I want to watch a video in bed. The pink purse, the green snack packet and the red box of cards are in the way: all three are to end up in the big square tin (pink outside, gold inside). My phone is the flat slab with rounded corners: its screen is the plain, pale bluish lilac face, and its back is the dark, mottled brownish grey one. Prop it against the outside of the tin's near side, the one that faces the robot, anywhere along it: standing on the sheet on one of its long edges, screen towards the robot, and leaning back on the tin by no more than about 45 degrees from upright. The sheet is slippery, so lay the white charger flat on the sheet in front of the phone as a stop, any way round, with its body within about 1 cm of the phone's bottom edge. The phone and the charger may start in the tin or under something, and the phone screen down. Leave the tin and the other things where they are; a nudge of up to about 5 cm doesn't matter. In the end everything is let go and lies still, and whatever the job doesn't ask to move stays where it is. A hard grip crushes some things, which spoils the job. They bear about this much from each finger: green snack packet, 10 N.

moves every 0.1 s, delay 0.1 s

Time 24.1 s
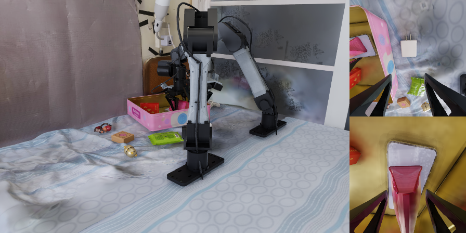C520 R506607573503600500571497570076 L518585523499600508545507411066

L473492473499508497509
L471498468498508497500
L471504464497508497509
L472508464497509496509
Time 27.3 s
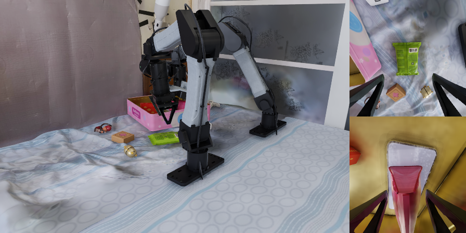C520 R506607573503600500571497570065 L491590499510600500531497405097

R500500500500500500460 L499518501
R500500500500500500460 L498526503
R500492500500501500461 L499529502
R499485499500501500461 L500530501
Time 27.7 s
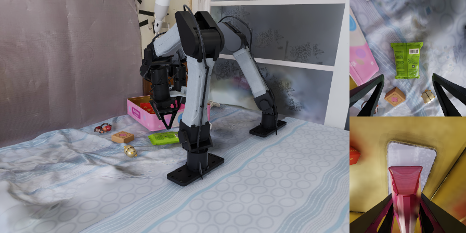C520 R506607573504600500571497570041 L491597499509600502531499405097

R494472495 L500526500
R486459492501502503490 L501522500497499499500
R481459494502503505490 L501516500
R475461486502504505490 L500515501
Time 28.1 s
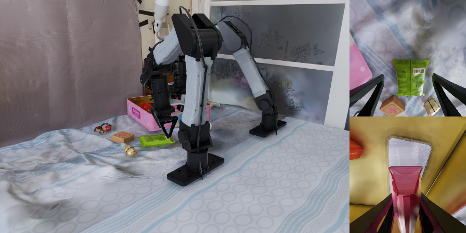C520 R506600572506600499571496570041 L491603499509600501531498405097

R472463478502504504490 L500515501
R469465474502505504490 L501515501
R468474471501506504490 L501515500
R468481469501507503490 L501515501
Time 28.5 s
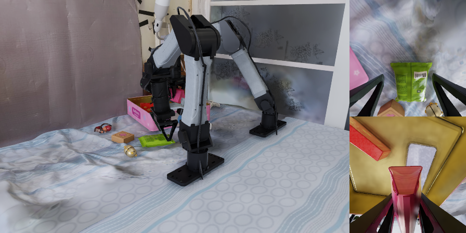C520 R499591565505600500572497569041 L491606499509600501531498405097

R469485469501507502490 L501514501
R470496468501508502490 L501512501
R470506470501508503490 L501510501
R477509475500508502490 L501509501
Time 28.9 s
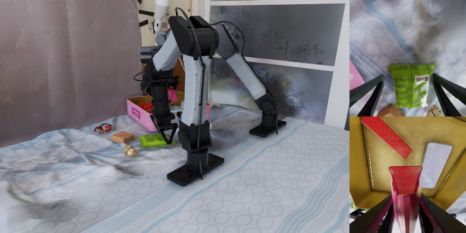C520 R491590556505600500575496567041 L491609499509600501531498405097

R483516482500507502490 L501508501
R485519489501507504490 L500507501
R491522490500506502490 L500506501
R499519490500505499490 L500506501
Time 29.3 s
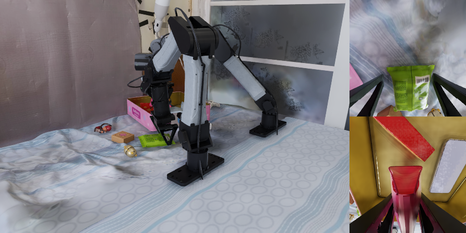C520 R485597552503600501578498563041 L491609499510600501531498405097

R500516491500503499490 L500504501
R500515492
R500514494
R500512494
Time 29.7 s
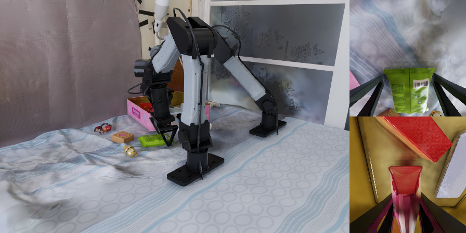C520 R484603551503600501579497561041 L491611499510599500532496405097

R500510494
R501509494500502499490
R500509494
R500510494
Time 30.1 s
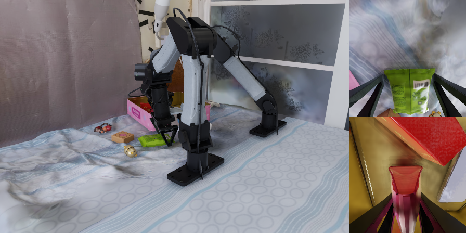C520 R484606551503600501580497560041 L491611499510599500532496405097

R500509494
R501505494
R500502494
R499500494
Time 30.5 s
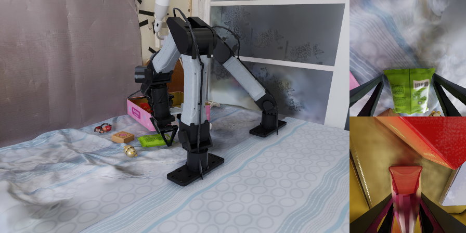C520 R485608551503600500580497560041 L491611499510600499532496405098

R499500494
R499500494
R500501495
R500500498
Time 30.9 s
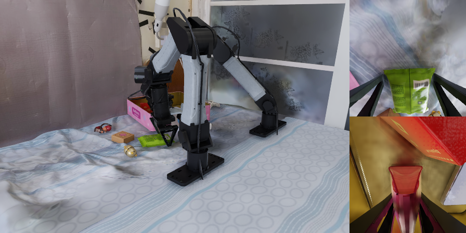C520 R484608549503600500580497560041 L491611499510600499532496405098

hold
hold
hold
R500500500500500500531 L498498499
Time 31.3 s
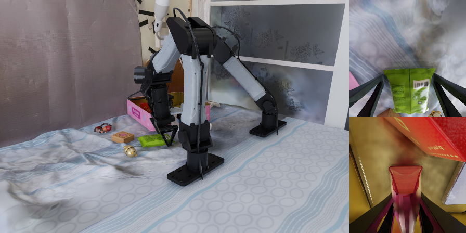C520 R484609549504600500581497559041 L491611499510600499532496405098

R500500500500500500531 L496496498
R500500501500500500525 L490494496501499500500
L485492495
R500494500 L481493493501498500500
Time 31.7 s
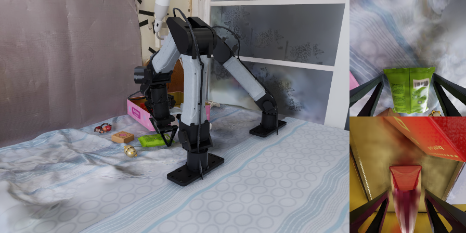C520 R484609549504600500581497559070 L490611498510599499533496406098

R500489500 L478493495
R498475501 L480496496
R495461501 L483500497
R494452504500500505500 L487501498
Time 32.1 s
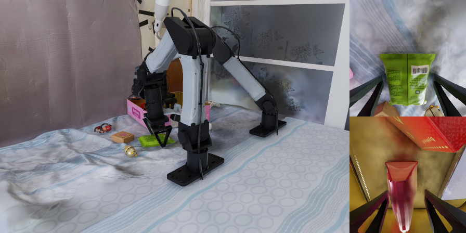C520 R486604549507600500580494559070 L485611495511599499536495407098

R497450507501500505500 L490500499
R499461506501500505500 L491498501
R506463513501500506500 L493497502
R518465519501500506500 L493497502
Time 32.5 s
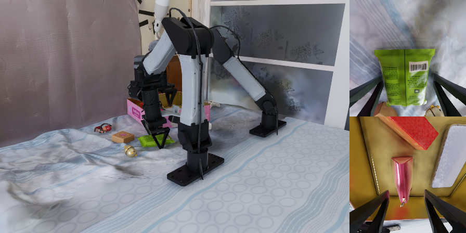C520 R487597549508600500580494559070 L484611494511599499534495406098

R520464520501500506500 L493497502
R525468523501499506500 L494497502
R529478524501498505500 L495497502
R532485524501498504500 L497498502
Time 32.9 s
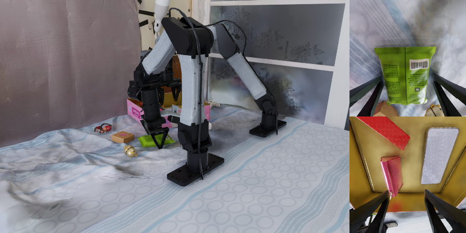C520 R494592554507600499582494558070 L483611494511599499534495406098

R529487523501498505506 L498499501
R523486519501498505506
R518486516501498505500
R515486513501498505500
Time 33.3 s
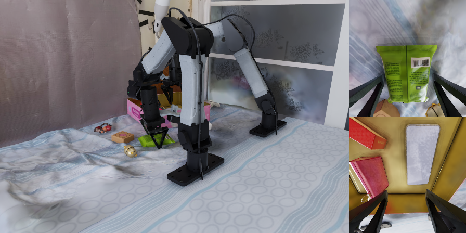C520 R503593560508600499582494557076 L482611495511599500534496406098

R512486511501498505500
R509485509501498505500
R507485509501498505512
R507486509501498505512
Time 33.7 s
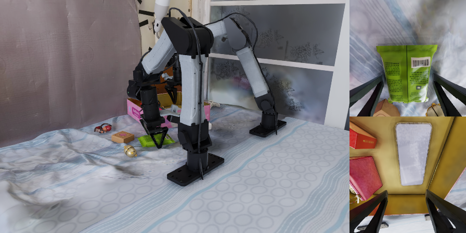C520 R507594563508600498582494557079 L482611495510599500534496406098

R508487509502499506506
R508486509502499506500
R507485507502499505500
R503484506501498505509
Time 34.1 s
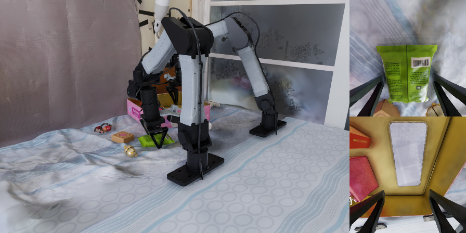C520 R510594564508600498582495557088 L482611495510599500534496406098

R501485505501498505509
R501485505501499505500
R501485504501499505500
R501485504502499505500
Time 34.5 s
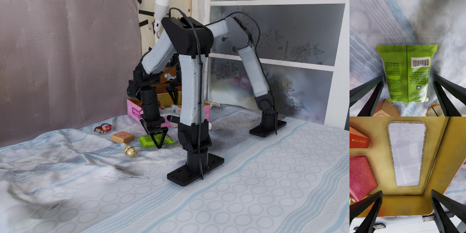C520 R510594565507600499582495558096 L482611495510599500534496406098

R500487503501499504500
R500492502
R500498501
hold
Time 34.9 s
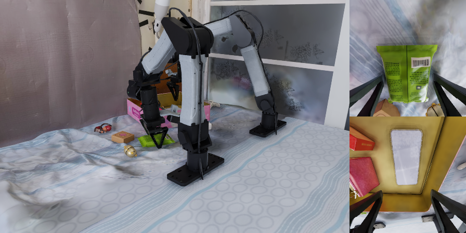C520 R510591566504600500581497558096 L482611495510599500534496406098

hold
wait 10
R498504500 L500500500500500500495
R498509500 L500499500500500500495
R499520500 L500499500500500500495
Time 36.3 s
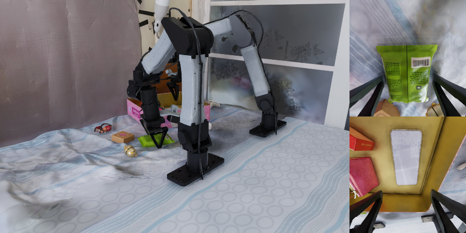C520 R510591566503600500581497558096 L482611495510599500534496406095

R500532499500501499500 L500500500500500500495
R505539497499501497500 L500500500500500500495
R506542497499501496500 L500500500500500500495
R506540496498501496500 L500500500500500500495
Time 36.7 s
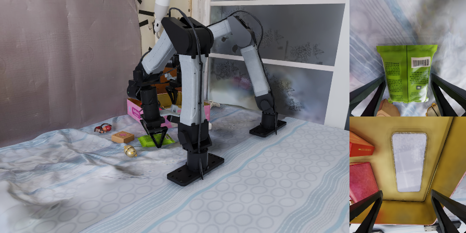C520 R508597567499600502581499558096 L482611495510599500534496406088

R507539496498501495500 L500500500500500500495
R508536495497501494496 L500500500500500500495
R508533495497501494500 L500500500500500500495
R507528496498501494500 L500500500500500500495
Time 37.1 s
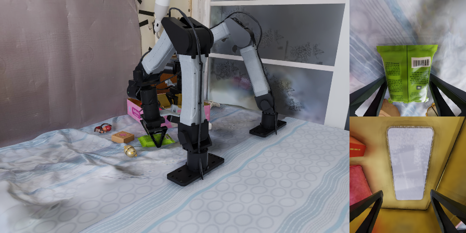C520 R508604567499600502581500558094 L482611495510599500534496406082

R507525496498501495500 L500500500500500500495
R507522496498501495500
R508520496498501494500
R507519496498501494500
